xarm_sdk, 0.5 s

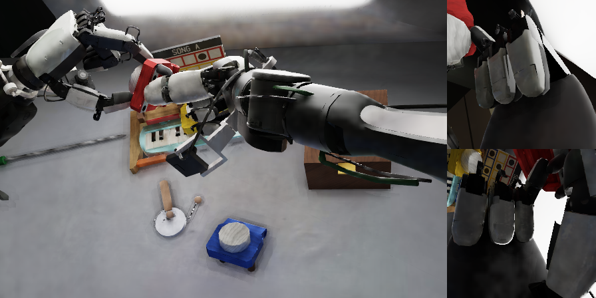R 458 87 223, 28 91 30, -74 1 67, 20, tips 39 96 68, 42 50 74, 22 76 5, 36 77 -8, 48 76 -26. L 485 127 222, -32 -91 -25, 62 -40 68, 42, tips 37 -100 66, 37 -31 69, 23 -70 6, 37 -68 -8, 51 -65 -21. Camera 6 -211 719, 56 29 -77, 20 -96 -22
right.set_servo_cartesian([457.5, 86.9, 223.1, 66.0, 42.6, 146.1])
right.set_gripper_position(182)
right.move_thumb(39.4, 96.4, 67.7)
right.move_index(42.3, 49.9, 74.1)
right.move_middle(22.4, 76.3, 5.4)
right.move_ring(35.6, 77.0, -7.9)
right.move_little(47.8, 75.8, -25.9)
left.set_servo_cartesian([484.6, 127.4, 221.9, 110.0, 43.7, -5.1])
left.set_gripper_position(369)
left.move_thumb(36.6, -100.2, 66.3)
left.move_index(36.7, -31.5, 69.0)
left.move_middle(23.1, -69.9, 5.6)
left.move_ring(37.4, -68.1, -8.4)
left.move_little(50.8, -65.4, -21.2)

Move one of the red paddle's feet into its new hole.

right.set_servo_cartesian([458.5, 87.2, 223.7, 66.0, 43.0, 146.1])
right.set_gripper_position(0)
right.move_thumb(39.7, 91.3, 66.1)
right.move_index(42.0, 54.9, 72.2)
left.set_servo_cartesian([485.3, 127.5, 222.5, 109.9, 43.7, -5.1])
left.set_gripper_position(0)
left.move_thumb(36.6, -100.3, 66.3)
left.move_index(36.7, -31.4, 69.0)
